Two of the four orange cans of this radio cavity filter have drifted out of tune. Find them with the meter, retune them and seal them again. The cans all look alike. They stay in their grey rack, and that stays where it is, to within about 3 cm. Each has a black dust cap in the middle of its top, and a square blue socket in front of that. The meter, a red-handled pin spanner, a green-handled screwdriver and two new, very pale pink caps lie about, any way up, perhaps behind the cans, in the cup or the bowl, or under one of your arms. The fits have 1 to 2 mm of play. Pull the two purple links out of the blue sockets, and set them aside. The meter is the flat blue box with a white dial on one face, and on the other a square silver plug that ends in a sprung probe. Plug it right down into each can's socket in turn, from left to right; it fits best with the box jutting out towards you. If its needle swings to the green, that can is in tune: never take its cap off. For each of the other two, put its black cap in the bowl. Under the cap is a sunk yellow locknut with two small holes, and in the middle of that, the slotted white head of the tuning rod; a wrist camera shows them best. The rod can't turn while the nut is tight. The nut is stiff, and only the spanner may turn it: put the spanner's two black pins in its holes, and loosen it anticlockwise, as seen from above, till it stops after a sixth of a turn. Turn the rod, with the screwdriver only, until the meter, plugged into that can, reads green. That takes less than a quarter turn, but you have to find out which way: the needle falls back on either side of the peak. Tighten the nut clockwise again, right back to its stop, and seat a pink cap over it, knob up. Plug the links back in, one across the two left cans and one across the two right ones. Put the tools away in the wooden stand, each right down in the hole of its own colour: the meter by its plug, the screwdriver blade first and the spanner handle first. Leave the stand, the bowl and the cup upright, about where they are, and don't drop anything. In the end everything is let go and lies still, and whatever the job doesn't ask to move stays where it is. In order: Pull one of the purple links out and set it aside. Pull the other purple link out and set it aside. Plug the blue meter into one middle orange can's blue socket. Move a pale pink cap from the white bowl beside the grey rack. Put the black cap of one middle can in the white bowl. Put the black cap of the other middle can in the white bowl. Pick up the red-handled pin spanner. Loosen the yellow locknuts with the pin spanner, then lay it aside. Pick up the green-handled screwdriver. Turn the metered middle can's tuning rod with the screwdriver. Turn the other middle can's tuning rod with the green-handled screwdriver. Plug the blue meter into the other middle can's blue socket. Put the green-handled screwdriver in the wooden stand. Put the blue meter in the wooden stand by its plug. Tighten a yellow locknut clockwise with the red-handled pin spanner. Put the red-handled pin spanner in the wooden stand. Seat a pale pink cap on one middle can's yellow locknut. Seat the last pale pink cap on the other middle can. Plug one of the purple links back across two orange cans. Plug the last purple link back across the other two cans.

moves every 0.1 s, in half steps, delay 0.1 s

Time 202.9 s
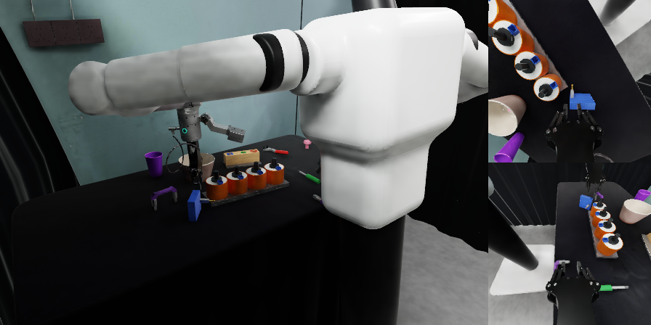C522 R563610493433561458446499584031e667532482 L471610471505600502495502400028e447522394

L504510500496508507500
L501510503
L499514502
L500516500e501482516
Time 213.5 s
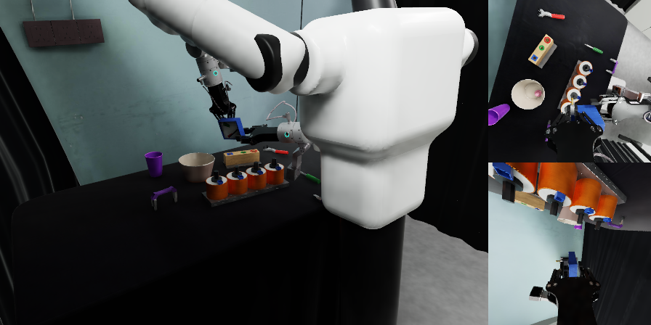C522 R499577495421520558446524419037e623562491 L492575506526596509580483442010e464484425

R489500504
R488498505
R492500503
R496498500
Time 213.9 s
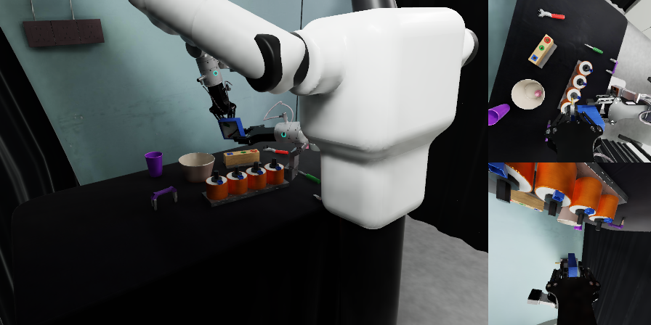C522 R497578496421521558446523419037e622562491 L492575506526596509580483442010e464484425

R496498498500500500463e495494506
R496498498500500500463
R498498499500500500476
R500498500500500500480
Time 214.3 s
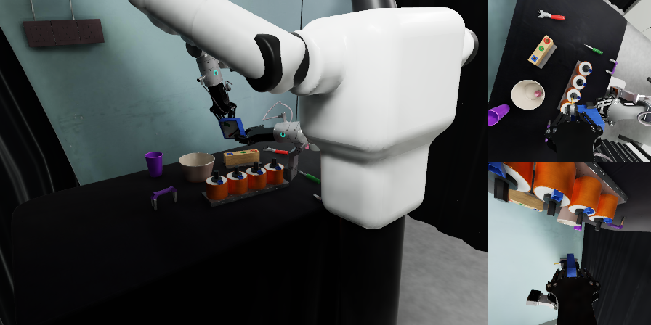C522 R497578496421521558446523419021e621561492 L492575506527596509580483442010e464484425

R500498500500500500480
R500498500500500500480
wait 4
L498500499500500500517
L498500499500500500517
L500500500500498500513
hold
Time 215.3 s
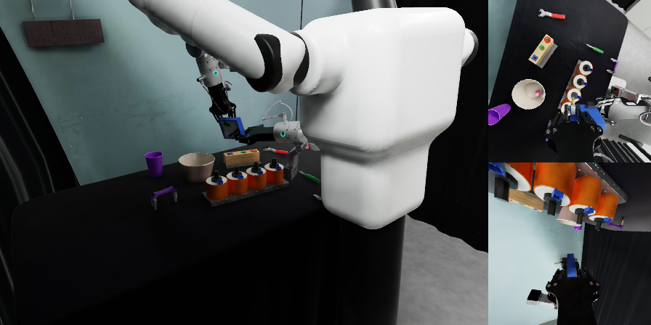C522 R497578496421521558446523419021e621561492 L492575506526596509580484442024e464484425

hold
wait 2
L498482499
L492466498
L483444498
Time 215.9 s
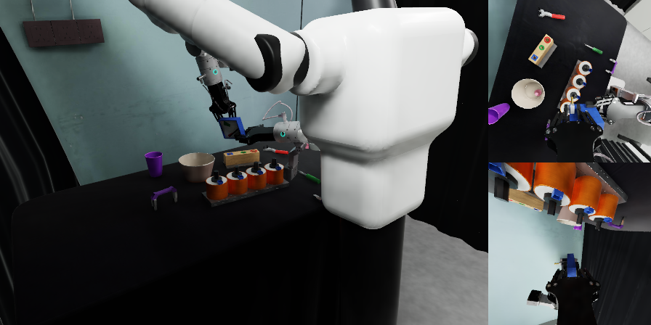C522 R497578496421521558446523419021e621561492 L492573505527596509580483443025e464483424

L478434495
L477438497508504502500
L479448496513508502500
R496484500493498505490 L488470492521514499500
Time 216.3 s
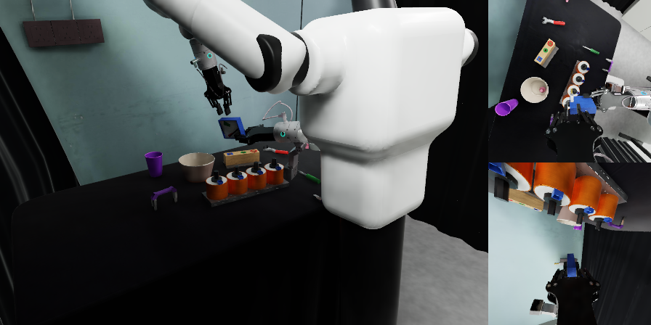C522 R497578496421521558446523419021e621561492 L488561504526596511579485440025e464478419

R488468501486494511490 L491486491529520501500
R484460505478492518490 L493496487530522502500
R483464507474492520490 L496496487530522502500
R482480509474492520490 L496496487532520503540
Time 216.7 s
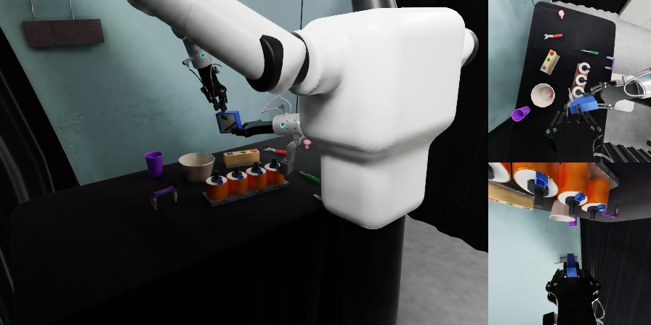C522 R494573495417521551449508414021e623560493 L486559503528592526569500428025e458478408

R480486508473492522490 L497502485529520504540
R480502512472492524490 L502510479527522505535
R479512514474492525490 L500514478529520506517e471538438
R487522509480494517490 L499512479529520506506e472544436
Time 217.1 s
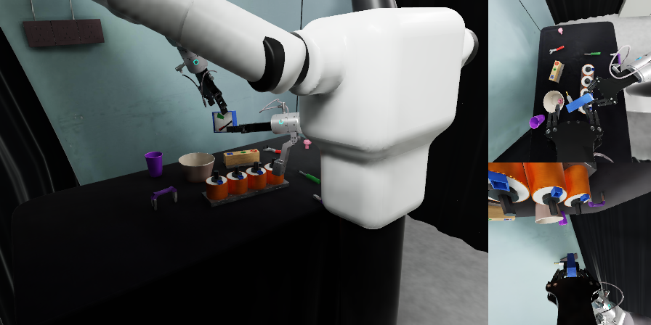C522 R490573496410517540457482412021e626560492 L484558501529585543557521421068e453481395

R495536506485496508490 L498506486530518506500
R498522504492498503490 L497506487531516509500
R501510503 L497508483530516511500
L496510482530516511500
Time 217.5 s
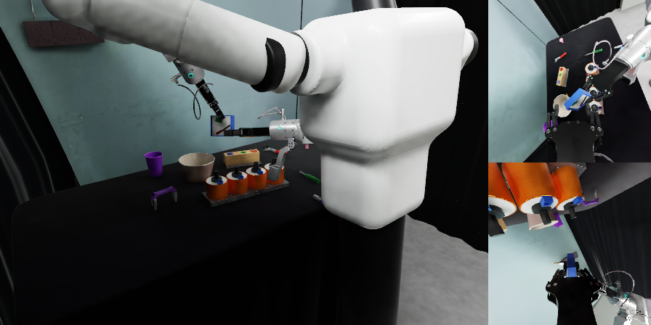C522 R488577497408515536461472412021e627561490 L483559498529574560542546422071e448490381

L497510485530516511500e491550446
L495512484529514513500e493554447
L497512485530512511500
L498512486529512513500
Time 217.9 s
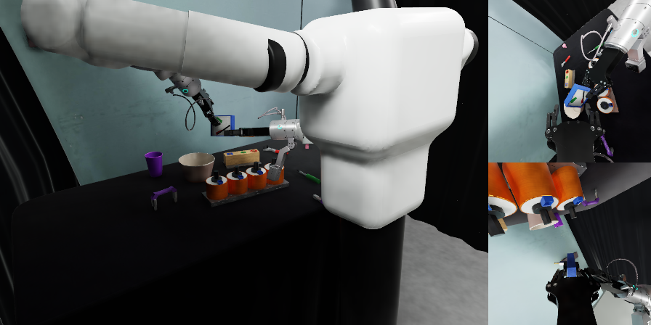C522 R488577497408515536461472412021e627561490 L482561496529564571529565430071e447498372

L497516485529512514500
L497518485529510517500
L495520484529508517500e507544461
L497520483529508514500e506544465
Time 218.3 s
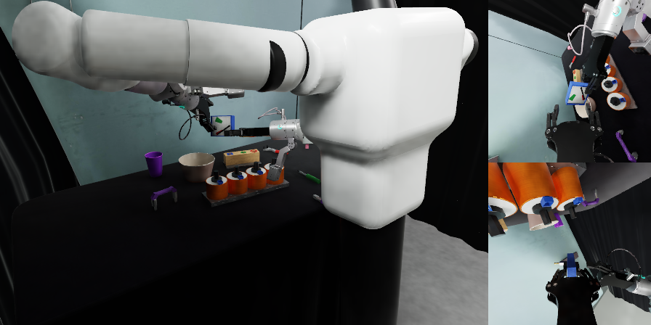C522 R488577497408515537461472413021e628561490 L480563493528550582513583445071e448504364

L494520486530508515500
L497524492526506515500
L496530498521504515500
L497522501512502508500
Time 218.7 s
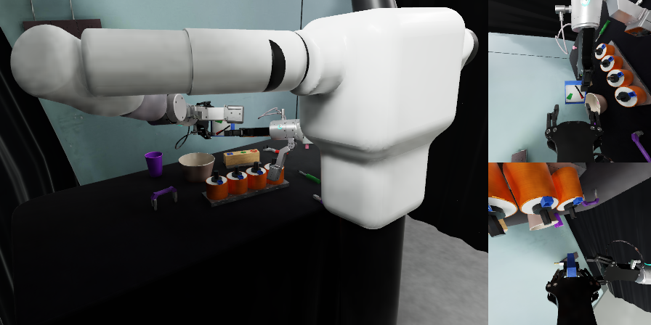C522 R488577497408515537461472413021e628561490 L480565492528534590498594465071e449510360

L502518505
L501508512e496512512
L502508514e495512513
L502508514
